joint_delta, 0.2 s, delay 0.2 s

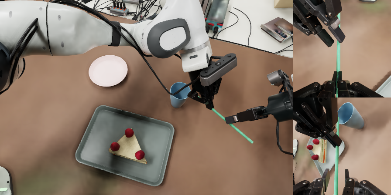R joints 19 9 1 -127 56 122 -57, 451 -198 198, -22 66 -72, 54 -53 -65, 32. L joints -19 63 -47 -59 4 118 81, 488 -126 180, -35 -51 -78, -82 57 -1, 4. Camera 159 -18 754, 44 16 -88, 34 -94 0

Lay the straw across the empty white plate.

R480453472515457433529501 L532487494475495496516496
